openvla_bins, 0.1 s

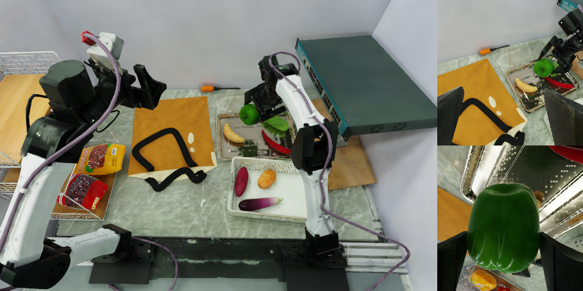R 134 -129 967, -9 26 96, 48 86 -18, 77. L -177 -156 612, 43 -68 59, 90 27 -34, 88. Camera 888, -2 -55 -84

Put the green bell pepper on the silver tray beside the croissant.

127 133 138 124 129 128 161 128 128 128 128 128 128 255
